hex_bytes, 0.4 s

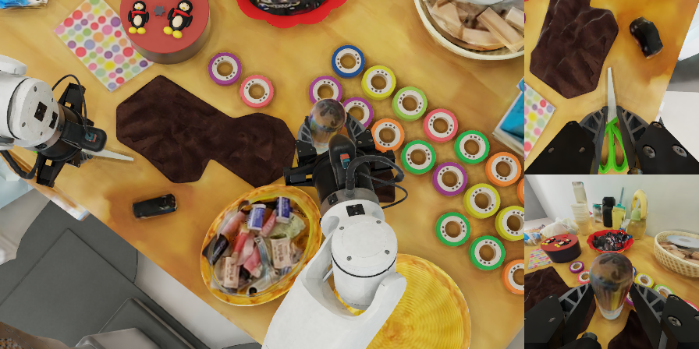R 89 1145 248, -14 55 82, 99 0 17, 50. L -262 1232 232, 21 98 -6, -28 0 -96, 13. Camera 1252, 0 99 15, 100 0 0

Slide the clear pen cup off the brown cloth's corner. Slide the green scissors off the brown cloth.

7F47FE8017F880D80D3738147F47B47FD804800A9A
